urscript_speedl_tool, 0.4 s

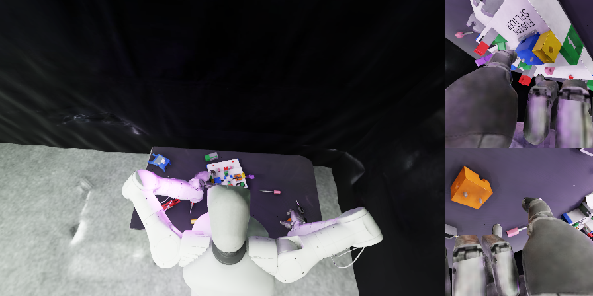R 407 1252 302, -23 95 20, -77 -5 -64, 51, tips -45 -64 202, -41 -124 201, -18 -75 99, 1 -78 91, 19 -87 80. L -19 1221 529, 49 86 13, -24 0 97, 49, tips -48 68 199, -47 126 200, -17 75 101, 3 76 93, 21 82 84. Camera 1324, 2 85 53, 100 -2 0

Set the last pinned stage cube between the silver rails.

speedl(in_tool([0.041, -0.012, -0.005, 0.05, 0.03, 0.02]), a=5) # right
rq_move(107) # right
set_thumb([0.000, 0.000, 0.000]) # right
set_index([0.000, 0.000, 0.000]) # right
set_middle([0.000, 0.000, 0.000]) # right
set_ring([0.000, 0.000, 0.000]) # right
set_little([0.000, 0.000, 0.000]) # right
speedl(in_tool([0.000, 0.000, 0.000, 0.00, 0.00, 0.00]), a=5) # left
rq_move(116) # left
set_thumb([0.000, 0.000, 0.000]) # left
set_index([0.000, 0.000, 0.000]) # left
set_middle([0.000, 0.000, 0.000]) # left
set_ring([0.000, 0.000, 0.000]) # left
set_little([0.000, 0.000, 0.000]) # left
